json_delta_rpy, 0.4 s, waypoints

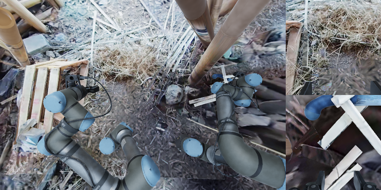R 448 -614 171, 15 -8 -99, -48 -88 0, 48. L 377 369 442, 51 2 -86, 1 -100 -1, 87. Camera 144 13 1141, 25 4 -97, 1 -100 -4

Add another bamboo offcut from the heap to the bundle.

{"right": {"position": {"x": 39.0, "y": -74.8, "z": 13.2}, "rotation": {"roll": -4.7, "pitch": -2.6, "yaw": 30.8}, "grip": 0.55}}
